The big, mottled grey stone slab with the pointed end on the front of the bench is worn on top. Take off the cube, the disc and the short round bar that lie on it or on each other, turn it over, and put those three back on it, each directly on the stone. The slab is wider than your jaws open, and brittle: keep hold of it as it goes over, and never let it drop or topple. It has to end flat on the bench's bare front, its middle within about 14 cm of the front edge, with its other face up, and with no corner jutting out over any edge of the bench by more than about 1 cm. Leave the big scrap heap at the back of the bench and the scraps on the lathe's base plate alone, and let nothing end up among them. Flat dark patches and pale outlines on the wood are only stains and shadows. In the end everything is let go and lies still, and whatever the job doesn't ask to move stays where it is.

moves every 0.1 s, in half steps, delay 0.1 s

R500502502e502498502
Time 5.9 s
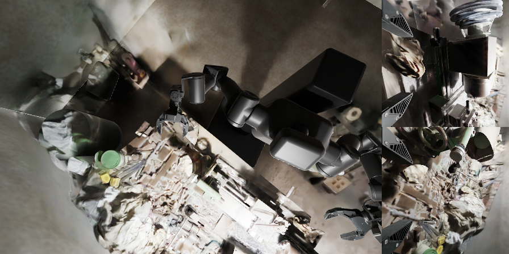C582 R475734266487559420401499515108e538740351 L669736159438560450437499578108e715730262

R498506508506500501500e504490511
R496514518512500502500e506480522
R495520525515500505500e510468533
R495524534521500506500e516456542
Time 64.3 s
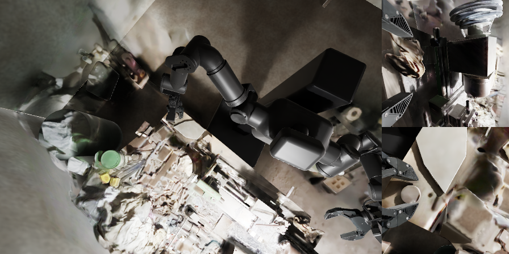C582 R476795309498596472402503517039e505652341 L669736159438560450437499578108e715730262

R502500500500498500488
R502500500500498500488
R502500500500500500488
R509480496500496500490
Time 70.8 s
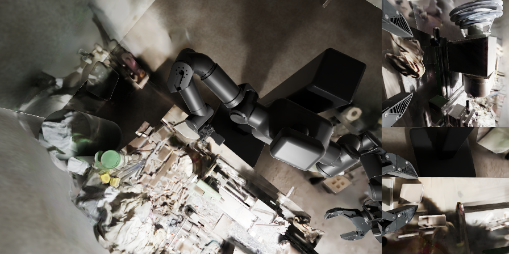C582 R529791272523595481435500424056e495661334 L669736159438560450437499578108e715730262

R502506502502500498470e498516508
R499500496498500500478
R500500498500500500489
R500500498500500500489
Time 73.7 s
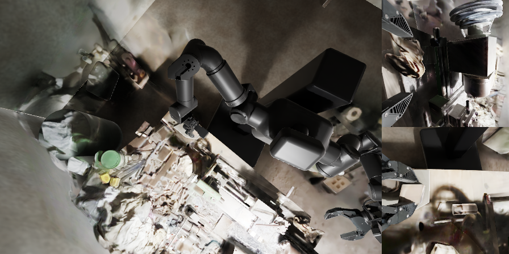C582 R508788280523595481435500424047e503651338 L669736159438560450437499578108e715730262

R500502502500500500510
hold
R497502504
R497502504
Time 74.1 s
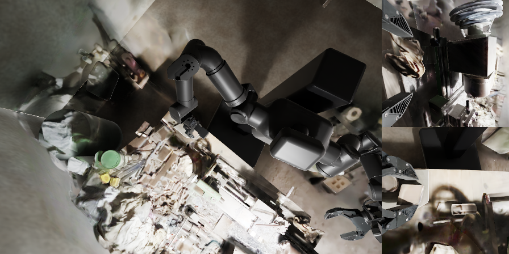C582 R509788280523595480435500424053e503651338 L669736159438560450437499578108e715730262

hold
R500474498
R501444494
R514432464500498502491
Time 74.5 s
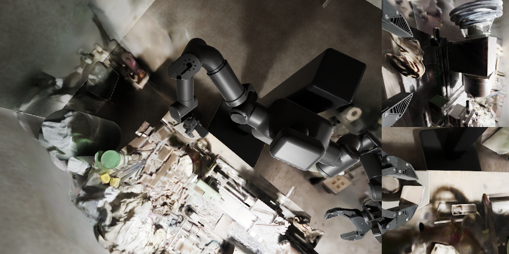C582 R509781280524595481435501424052e506648338 L669736159438560450437499578108e715730262

R525434438500498502491
R520460453498496502493
R504486482
hold
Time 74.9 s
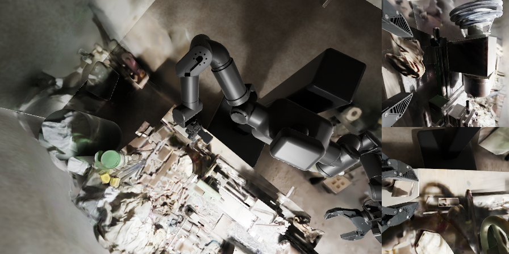C582 R512775273523595481436500423045e508645338 L669736159438560450437499578108e715730262

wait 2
R504502491e492508498
R510512469e471530494
R524522444500496500500e447556489
R537524430e436576483
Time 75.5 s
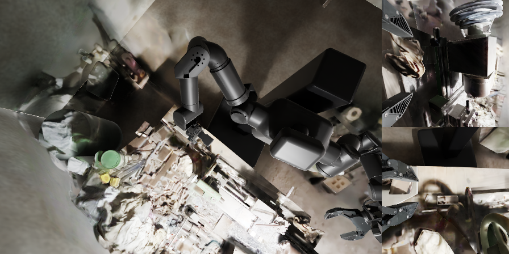C582 R514778266522596482436500423045e502652337 L669736159438560450437499578108e715730262

R545518430e439582479
R541510441e453572482
R529504459e470550488
R516500481e489520496
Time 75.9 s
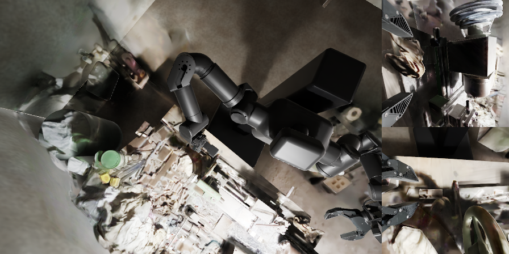C582 R520780256522596482437500422045e494663334 L669736159438560450437499578108e715730262

R507500495
hold
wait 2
R509508494
R517516489
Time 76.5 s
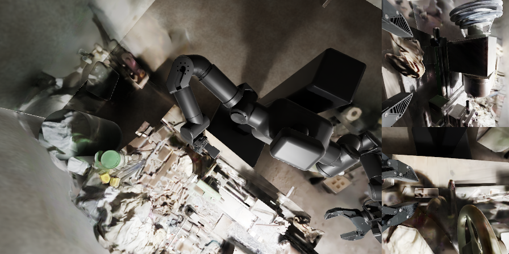C582 R521781255522596482437500422045e492667333 L669736159438560450437499578108e715730262

R519514490
R519514490
R519516488498502498500
R519514488
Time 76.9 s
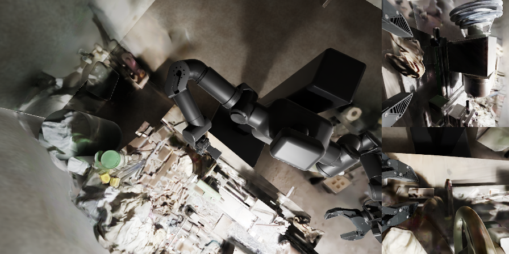C582 R524784253523596481436500423045e489674331 L669736159438560450437499578108e715730262

R514516493
R512520490
R509524494
R505526497
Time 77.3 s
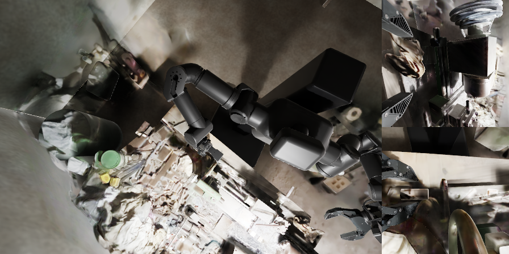C582 R526788251523595481437500423045e488680329 L669736159438560450437499578108e715730262

R502528500
R502528502
R502516502502502500469
R502506502502502500469
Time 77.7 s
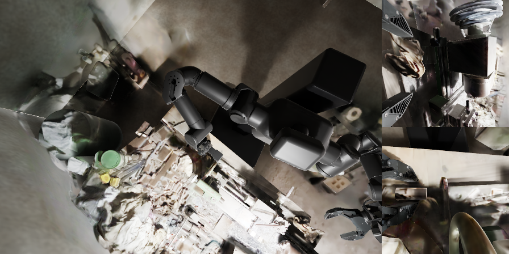C582 R526792252523596481436500423037e487683329 L669736159438560450437499578108e715730262

R502500498500500500478
R500500498498500500488
R500500498498500500488
R498500502500500500488
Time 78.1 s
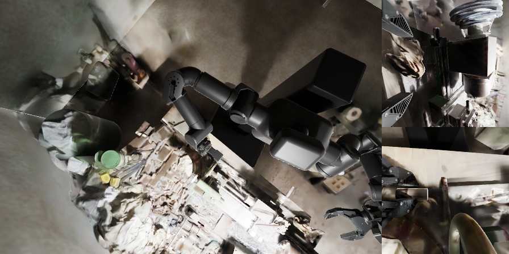C582 R527792251523595481436500423027e487682329 L669736159438560450437499578108e715730262

R490482508500496500490
R483462515500492500490
R463454529500486502490
R453452541500480502490e544392532
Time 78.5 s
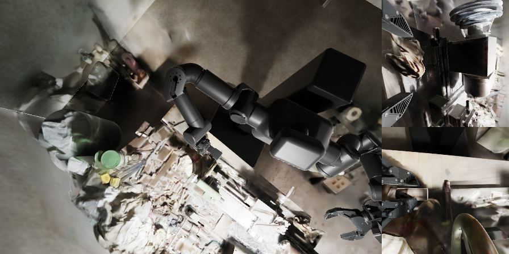C582 R525786254525595482442500419027e489674331 L669736159438560450437499578108e715730262

R463474533502490502490e532438523
R482492509
hold
hold
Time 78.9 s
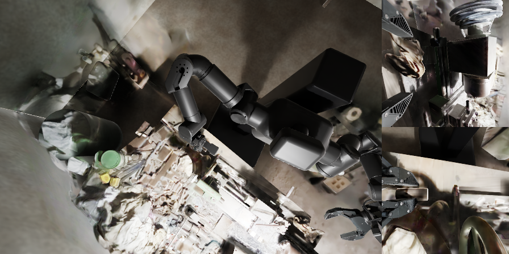C582 R520783259525596484445500416027e494664334 L669736159438560450437499578108e715730262

hold
hold
R496500499e502496500
R486500499498500500490e505492503
R471500502496500501490e509486506
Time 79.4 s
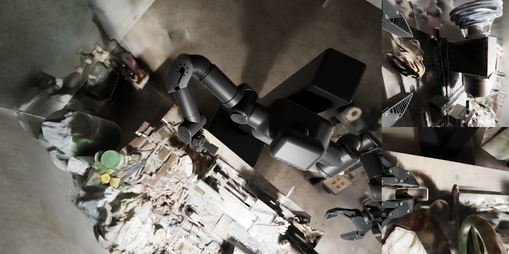C582 R519782258525595483445500416027e494663334 L669736159438560450437499578108e715730262

R458500508496498501490e512480509
R444498515496498501490e514476509
R434496525496496501490e518472510
R428494540498494502490e520470510
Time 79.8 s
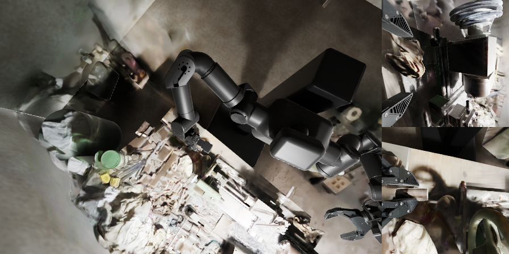C582 R509782260526594480448496414027e497659335 L669736159438560450437499578108e715730262

R428492552500494502490e522470511
R431488565502494502490e524470511
R437484575504492503490e524470511
R445482580505492503490e525472509
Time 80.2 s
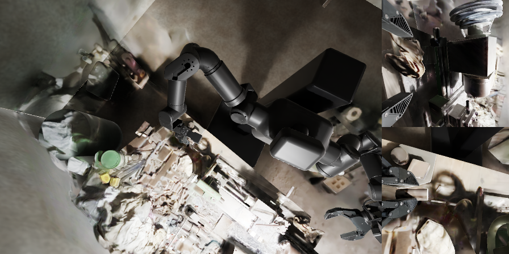C582 R496779273527595482455496411027e501653337 L669736159438560450437499578108e715730262

R455480579505492503490e523476509
R465482570506494501490e519480506
R476486556504496501490e513486505
R484490536e510492502
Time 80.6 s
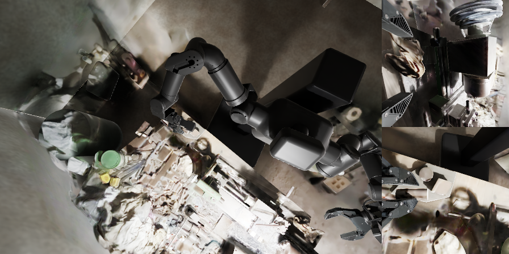C582 R489775287527595487460499408027e505650339 L669736159438560450437499578108e715730262

R493496513e504496501
hold
hold
hold
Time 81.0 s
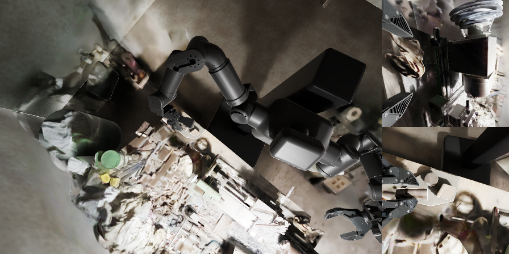C582 R488775288526596487460498409027e505649339 L669736159438560450437499578108e715730262

hold
R500510500
R500520500
R502526500
R502528500
R504528501
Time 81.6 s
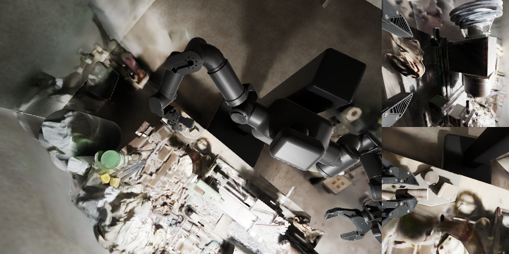C582 R488780288526596486460498409027e503652339 L669736159438560450437499578108e715730262

R504526501
R504526501
R502528500
R502528498
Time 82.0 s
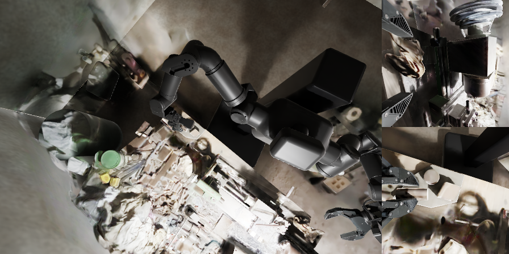C582 R488784288526596486460498409027e501655338 L669736159438560450437499578108e715730262

R502526498
R504524501
R504520501
R502512500502500498514
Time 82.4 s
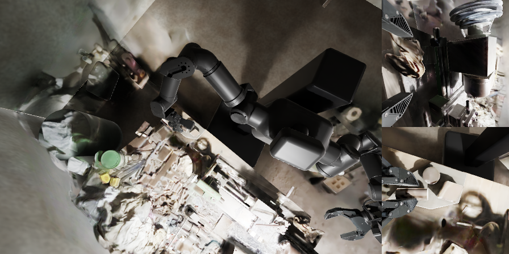C582 R489789288526596487460499409027e499658338 L669736159438560450437499578108e715730262

R502504500502500498513
R500502500500500500511
hold
hold
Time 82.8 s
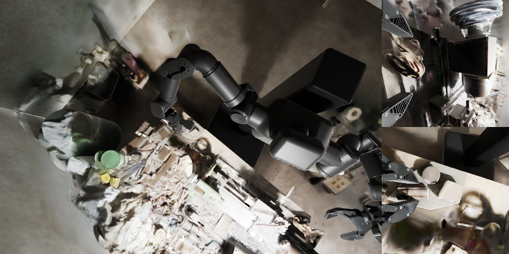C582 R488790288526596487460499409038e499658338 L669736159438560450437499578108e715730262

hold
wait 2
R500472502
R498444502
R487430501503500507524
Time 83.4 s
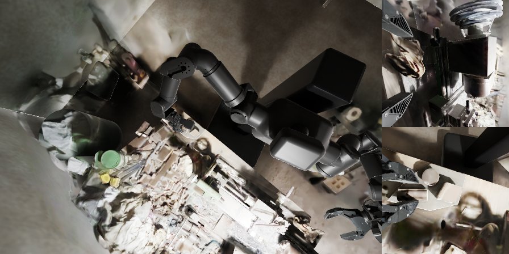C582 R489783289526596488459500409042e503653338 L669736159438560450437499578108e715730262

R485428503503500513524
R485428503505500515540
R485428505505500513528
R485428503503498513540
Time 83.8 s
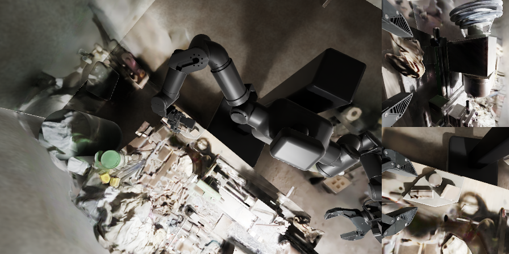C582 R486769290518598492459500409084e511643339 L669736159438560450437499578108e715730262

R485428503505498513528
R492458500502500509518
R496486497499500504507
hold
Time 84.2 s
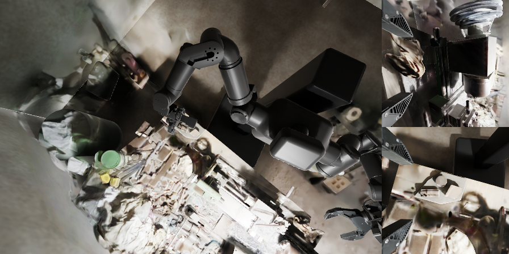C582 R484762290513599493460499408108e517637339 L669736159438560450437499578108e715730262

hold
hold
hold
hold
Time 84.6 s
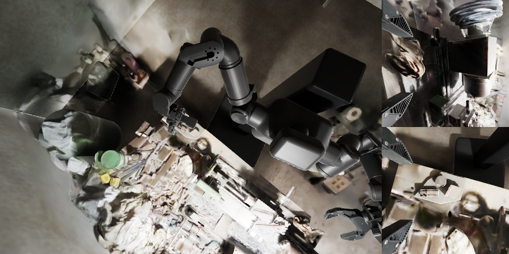C582 R484761290513599493460499408108e517637339 L669736159438560450437499578108e715730262

hold
hold
hold
hold
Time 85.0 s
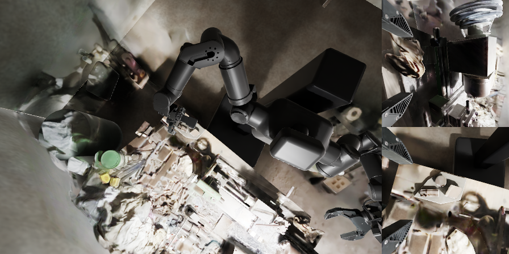C582 R484761290513599493460499408108e517637339 L669736159438560450437499578108e715730262

hold
hold
hold
hold
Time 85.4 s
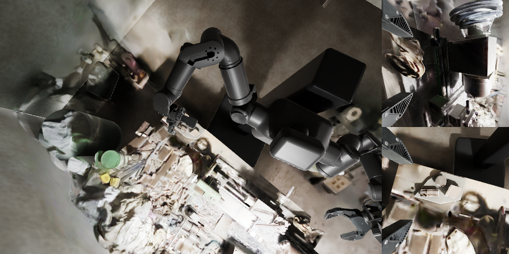C582 R484761290513599493460499408108e517637339 L669736159438560450437499578108e715730262

done
